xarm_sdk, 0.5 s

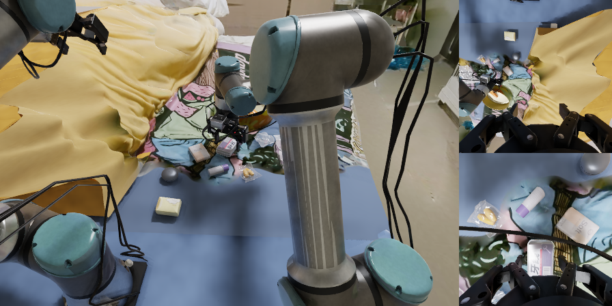R 529 50 16, 0 0 -100, 32 95 0, 78. L 372 368 423, 48 -1 -88, -2 100 -2, 88. Camera -288 -29 735, 73 6 -68, 9 -100 0
right.set_servo_cartesian([529.4, 49.5, 15.9, 179.9, 0.2, 161.2])
right.set_gripper_position(757)
left.set_servo_cartesian([372.3, 368.0, 423.4, -178.5, 28.6, -178.3])
left.set_gripper_position(850)

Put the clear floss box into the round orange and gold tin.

right.set_servo_cartesian([529.3, 49.5, 10.6, 180.0, 0.0, 161.2])
right.set_gripper_position(217)
